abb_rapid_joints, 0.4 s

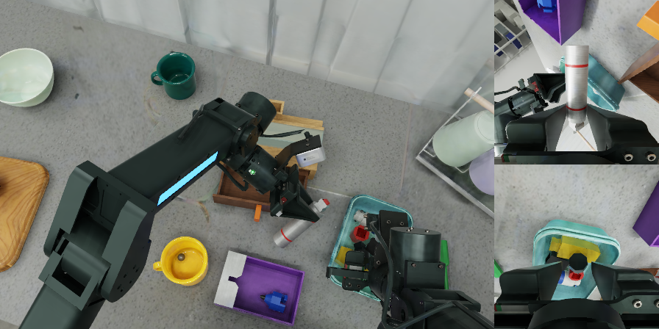R joints 11 112 50 -1 -3 5, 372 -171 61, 37 14 -92, -14 99 9, 41. L joints -20 156 124 -55 63 42, 426 -58 112, -29 -85 -44, 75 8 -66, 28. Camera 210 0 780, 38 9 -92, 24 -97 0
T_ROB_R: MoveAbsJ [10.6,112.3,49.6,-0.9,-2.6,4.5], vmax, fine, tool0;
T_ROB_R: g_MoveTo 41.2;
T_ROB_L: MoveAbsJ [-19.5,155.6,124.2,-54.9,63.3,42.4], vmax, fine, tool0;
T_ROB_L: g_MoveTo 27.8;

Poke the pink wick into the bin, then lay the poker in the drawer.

T_ROB_R: MoveAbsJ [2.9,110.5,61.0,-20.7,-4.0,-4.1], vmax, fine, tool0;
T_ROB_R: g_MoveTo 35.7;
T_ROB_L: g_MoveTo 0.0;
